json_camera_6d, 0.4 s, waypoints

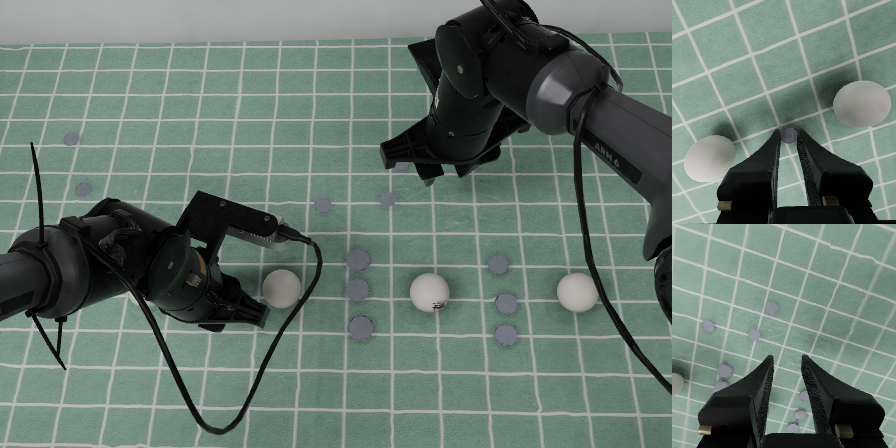R 114 -59 725, 1 35 94, 96 -27 9, 32. L -125 85 725, 10 31 95, 93 30 -20, 18. Camera 689, -4 -47 -88
{"right": {"position": [0.114, -0.059, 0.725], "rotation": [-0.282, -0.899, 0.336, 0.960, -0.266, 0.093], "gripper": 0.032}, "left": {"position": [-0.125, 0.085, 0.725], "rotation": [0.348, -0.902, 0.256, 0.932, 0.303, -0.201], "gripper": 0.018}}

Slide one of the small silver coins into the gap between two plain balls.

{"right": {"position": [0.114, -0.056, 0.731], "rotation": [-0.276, -0.899, 0.340, 0.961, -0.262, 0.089], "gripper": 0.032}, "left": {"position": [-0.130, 0.109, 0.715], "rotation": [0.366, -0.882, 0.296, 0.927, 0.318, -0.200], "gripper": 0.013}}
